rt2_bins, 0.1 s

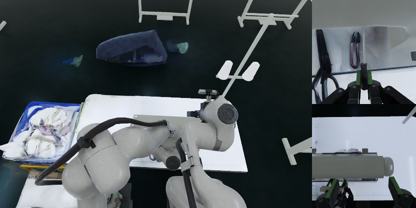R 353 -283 399, 49 1 -87, 0 -100 -1, 90. L 282 -170 79, 51 -10 -86, -9 -99 7, 14. Camera -98 -36 1197, 54 -2 -84, 0 -100 2

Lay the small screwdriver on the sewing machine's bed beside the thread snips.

0 128 128 128 128 128 128 1 131 123 122 131 124 121 255
